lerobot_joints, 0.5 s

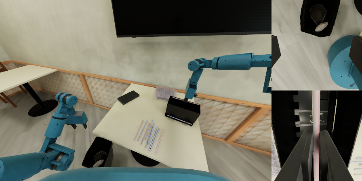R joints 7 68 150 59 110 -70 -31, 606 -387 203, 1 -1 -100, -90 43 -1, 6. L joints -118 -87 106 -109 -13 133 -23, 466 424 52, 1 0 -100, 2 -100 0, 72. Torso joints 174. Base. Camera 57 0 684, 82 1 -58, 1 -100 0
{"right_j1.pos": 6.7, "right_j2.pos": 68.4, "right_j3.pos": 150.2, "right_j4.pos": 59.4, "right_j5.pos": 109.5, "right_j6.pos": -69.8, "right_j7.pos": -31.3, "right_grip.pos": 9, "left_j1.pos": -117.8, "left_j2.pos": -87.2, "left_j3.pos": 105.6, "left_j4.pos": -108.7, "left_j5.pos": -13.3, "left_j6.pos": 133.5, "left_j7.pos": -23.2, "left_grip.pos": 100, "t1.pos": 173.8, "forward.pos": 0.0, "left.pos": 0.0, "turn_left.pos": 0.0}

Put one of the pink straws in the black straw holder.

{"right_j1.pos": 4.6, "right_j2.pos": 68.7, "right_j3.pos": 150.4, "right_j4.pos": 57.7, "right_j5.pos": 109.5, "right_j6.pos": -68.5, "right_j7.pos": -30.4, "right_grip.pos": 6, "left_j1.pos": -117.8, "left_j2.pos": -87.2, "left_j3.pos": 105.6, "left_j4.pos": -108.7, "left_j5.pos": -13.3, "left_j6.pos": 133.5, "left_j7.pos": -23.2, "left_grip.pos": 100, "t1.pos": 173.8, "forward.pos": -0.1, "left.pos": 0.1, "turn_left.pos": 0.0}
